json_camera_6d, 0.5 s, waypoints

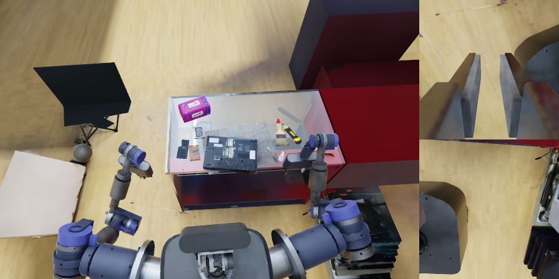R 448 171 1343, 1 53 85, 99 -10 5, 90. L -355 197 1342, 2 52 85, 94 27 -19, 13. Camera 1342, -2 -53 -85
{"right": {"position": [0.448, 0.171, 1.343], "rotation": [-0.110, -0.840, 0.532, 0.994, -0.097, 0.053], "gripper": 0.090}, "left": {"position": [-0.355, 0.197, 1.342], "rotation": [0.331, -0.809, 0.486, 0.943, 0.271, -0.192], "gripper": 0.013}}

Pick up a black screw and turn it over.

{"right": {"position": [0.450, 0.173, 1.344], "rotation": [-0.110, -0.840, 0.532, 0.994, -0.097, 0.053], "gripper": 0.090}, "left": {"position": [-0.171, 0.160, 1.412], "rotation": [0.808, -0.507, 0.300, 0.589, 0.679, -0.439], "gripper": 0.013}}
